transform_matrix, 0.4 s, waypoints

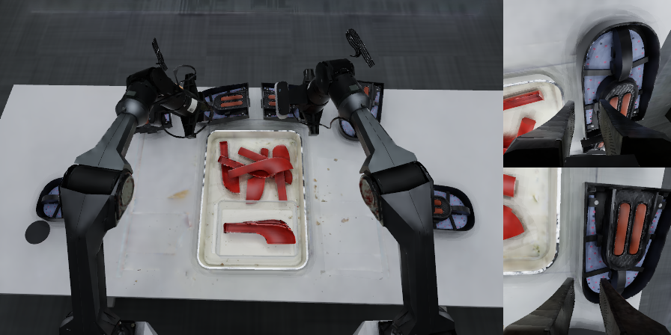R 530 -122 86, 28 15 -95, 95 6 29, 24. L 527 128 83, 26 -40 -88, 96 1 28, 24. Camera 1 -2 856, 43 1 -90, 0 -100 -2
right matrix: -0.098 0.954 0.282 0.530 0.986 0.055 0.154 -0.122 0.132 0.294 -0.947 0.086; gripper: 0.024
left matrix: 0.105 0.960 0.258 0.527 0.915 0.009 -0.404 0.128 -0.390 0.279 -0.878 0.083; gripper: 0.024

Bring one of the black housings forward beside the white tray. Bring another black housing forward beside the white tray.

right matrix: -0.097 0.954 0.282 0.540 0.986 0.054 0.155 -0.116 0.133 0.294 -0.947 0.043; gripper: 0.025
left matrix: 0.078 0.965 0.250 0.540 0.939 0.013 -0.343 0.104 -0.334 0.261 -0.906 0.036; gripper: 0.025
